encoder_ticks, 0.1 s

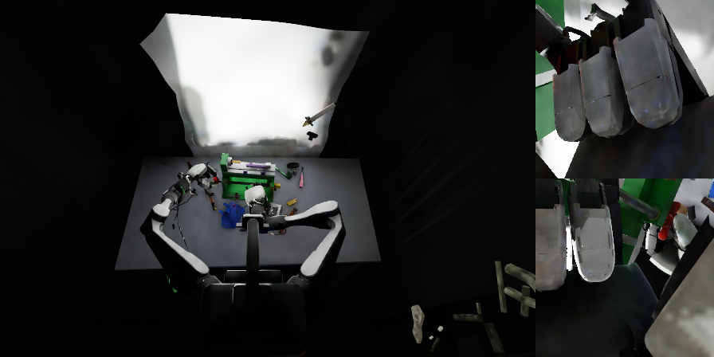R joints -34 -91 55 -102 -71 31, 408 2 52, 9 36 -93, -99 -9 -14, 90, tips 34 133 70, 39 16 79, 26 76 4, 40 74 -8, 53 73 -26. L joints 52 -80 114 16 -45 -17, 535 199 67, -10 -98 -14, 99 -10 3, 20, tips 37 -96 69, 36 -49 71, 20 -73 12, 33 -72 -2, 47 -71 -16. Camera -172 -18 1301, 51 -3 -86, -1 -100 2
1656,1009,2671,886,1237,2405,90,34,133,70,39,16,79,26,76,4,40,74,-8,53,73,-26,2640,1138,3347,2226,1538,1853,20,37,-96,69,36,-49,71,20,-73,12,33,-72,-2,47,-71,-16

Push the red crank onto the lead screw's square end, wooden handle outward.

1656,1009,2671,886,1237,2405,94,34,133,70,39,17,79,26,76,4,40,74,-8,53,73,-26,2597,1143,3367,2374,1611,1703,0,37,-96,69,36,-49,71,20,-73,12,33,-72,-2,47,-71,-16
